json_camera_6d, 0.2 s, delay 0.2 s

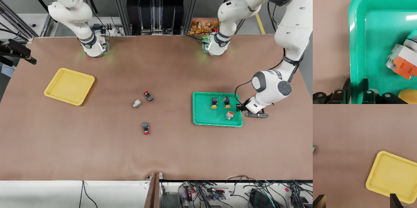R -504 -155 493, 4 25 97, -100 8 2, 84. L 596 41 934, 0 34 94, -100 -7 3, 16. Camera 939, -2 -34 -94
{"right": {"position": [-0.504, -0.155, 0.493], "rotation": [0.074, 0.964, -0.254, -0.996, 0.082, 0.023], "gripper": 0.084}, "left": {"position": [0.596, 0.041, 0.934], "rotation": [-0.077, 0.938, -0.339, -0.997, -0.073, 0.025], "gripper": 0.016}}

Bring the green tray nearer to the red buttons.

{"right": {"position": [-0.504, -0.155, 0.493], "rotation": [0.074, 0.964, -0.254, -0.996, 0.082, 0.023], "gripper": 0.084}, "left": {"position": [0.546, -0.004, 0.943], "rotation": [-0.119, 0.935, -0.335, -0.993, -0.107, 0.055], "gripper": 0.000}}
